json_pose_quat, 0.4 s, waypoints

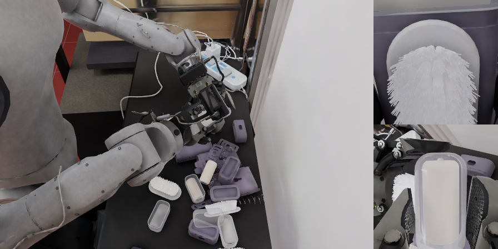R 415 24 223, 71 64 -30, 44 -74 -51, 41. L 434 62 170, 32 -91 -26, -85 -15 -50, 84. Camera 314 -449 753, 5 64 -76, 100 -8 0
{"right": {"position": [0.415, 0.024, 0.223], "rotation": [0.357, -0.804, -0.066, -0.471], "gripper": 0.041}, "left": {"position": [0.434, 0.062, 0.170], "rotation": [0.205, 0.499, -0.618, 0.572], "gripper": 0.084}}

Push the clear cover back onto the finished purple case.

{"right": {"position": [0.413, 0.022, 0.224], "rotation": [0.359, -0.805, -0.067, -0.469], "gripper": 0.000}, "left": {"position": [0.431, 0.058, 0.173], "rotation": [0.210, 0.494, -0.616, 0.576], "gripper": 0.045}}
